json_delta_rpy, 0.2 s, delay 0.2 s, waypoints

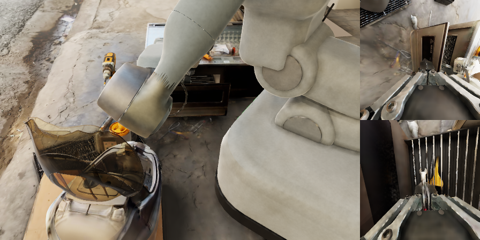R 365 -77 70, 6 27 -96, 61 -77 -18, 12. L 358 30 163, 33 -42 -85, 52 -67 53, 0. Camera -210 729 795, 45 -62 -65, -81 -58 0

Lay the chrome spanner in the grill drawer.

{"right": {"position": {"x": 2.4, "y": 0.1, "z": -10.6}, "rotation": {"roll": -0.2, "pitch": 0.1, "yaw": -0.1}, "grip": 0.00}, "left": {"position": {"x": 2.9, "y": 0.6, "z": -3.9}, "rotation": {"roll": -0.1, "pitch": -0.1, "yaw": 0.3}}}
